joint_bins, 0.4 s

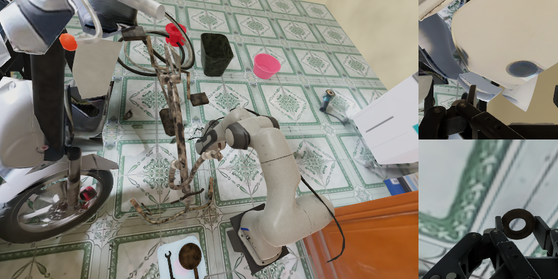R joints -2 75 1 -95 -3 178 -10, 593 -398 21, 12 2 -99, -17 99 0, 40. L joints 0 -34 38 -115 3 108 38, 357 734 829, 46 -1 -89, 3 100 0, 87. Camera 81 -3 1218, 39 -34 -86, -37 -91 19

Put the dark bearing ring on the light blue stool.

129 56 127 52 127 126 125 1 128 128 128 128 128 128 128 254
